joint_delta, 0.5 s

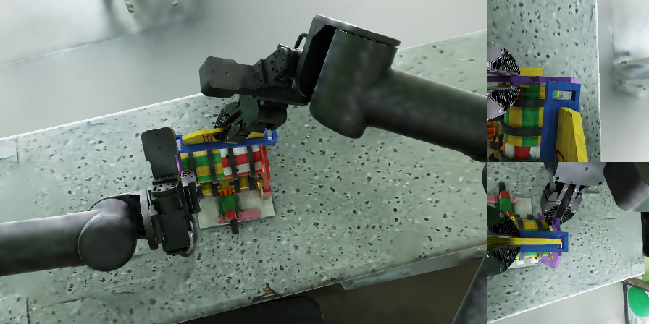R joints -98 -42 81 -108 -57 62 44, 460 -30 254, 4 51 -86, 100 -6 2, 8. L joints -91 44 -103 -133 137 -7 82, 415 69 157, 51 0 -86, 2 -100 2, 12. Camera 148 -13 1018, 31 -5 -95, -17 -99 0

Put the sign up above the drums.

R497518515509525472526492
